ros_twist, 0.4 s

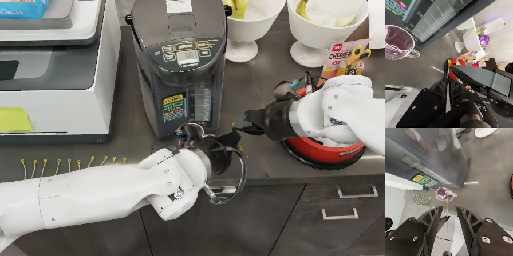R 499 -122 161, 39 56 -73, 14 -82 -55, 25. L 466 -107 154, 63 -59 -50, 9 -59 80, 2. Camera 17 12 869, 57 -3 -82, -6 -100 0

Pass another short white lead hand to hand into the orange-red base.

right_twist: {linear: {x: 0.005, y: 0.015, z: -0.014}, angular: {x: 0.04, y: 0.02, z: 0.00}}
right_gripper: {position: 0.025}
left_twist: {linear: {x: -0.001, y: -0.010, z: 0.001}, angular: {x: -0.02, y: 0.00, z: 0.00}}
left_gripper: {position: 0.000}
